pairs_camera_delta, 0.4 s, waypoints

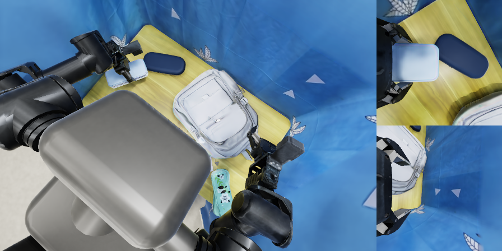R 293 29 599, 45 -61 65, 85 53 -8, 107. L -290 -269 860, 19 12 97, 33 93 -18, 95. Camera 893, 0 -13 -99

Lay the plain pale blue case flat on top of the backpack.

L: position x=+156 y=+36 z=-26 rotation rx=+1.4 ry=+7.8 rz=+22.9 grip=-21
